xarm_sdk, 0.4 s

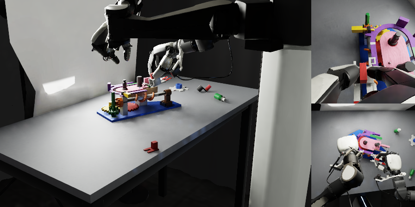R 415 12 159, 18 62 -76, 96 -29 -1, 10, tips -14 -89 77, -13 -53 82, -23 -74 14, -41 -74 7, -58 -73 -5. L 454 142 231, -14 -51 -85, 87 35 -35, 21, tips 12 -95 78, 13 -48 77, 18 -72 14, 35 -73 4, 53 -71 -3. Camera -527 1046 492, 64 -71 -31, -74 -67 0
right.set_servo_cartesian([414.7, 11.9, 159.2, -179.0, -40.5, 72.5])
right.set_gripper_position(87)
right.move_thumb(-13.5, -88.9, 77.3)
right.move_index(-12.9, -52.9, 82.2)
right.move_middle(-23.1, -74.3, 14.4)
right.move_ring(-40.8, -74.2, 7.4)
right.move_little(-58.0, -72.7, -4.9)
left.set_servo_cartesian([454.2, 141.7, 231.0, -157.6, 23.3, 121.1])
left.set_gripper_position(193)
left.move_thumb(11.7, -95.5, 77.8)
left.move_index(13.4, -48.1, 76.7)
left.move_middle(18.3, -72.4, 14.1)
left.move_ring(35.3, -72.8, 4.3)
left.move_little(52.6, -71.4, -3.1)

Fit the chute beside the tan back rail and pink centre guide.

right.set_servo_cartesian([414.2, 14.0, 151.4, -179.0, -40.4, 73.0])
right.set_gripper_position(0)
right.move_thumb(-13.5, -89.0, 77.3)
right.move_index(-12.9, -52.8, 82.2)
left.set_servo_cartesian([454.2, 141.8, 231.2, -157.6, 23.4, 121.1])
left.set_gripper_position(251)
left.move_thumb(11.7, -95.3, 77.7)
left.move_index(13.5, -48.5, 76.5)
left.move_ring(35.2, -72.8, 4.2)
